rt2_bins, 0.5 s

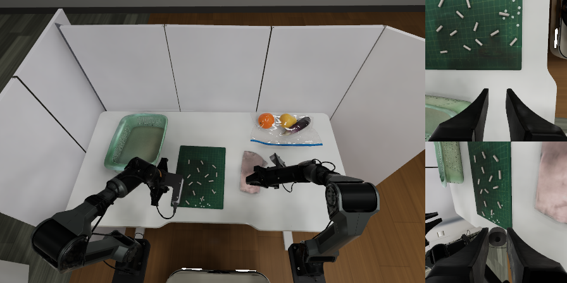R 256 -120 120, 9 80 -60, -8 -59 -80, 21. L 214 193 158, 20 -12 -97, -97 12 -21, 20. Camera -131 -2 993, 54 3 -84, 3 -100 -2

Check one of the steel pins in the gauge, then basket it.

0 128 128 128 128 128 128 255 126 107 80 146 149 61 205
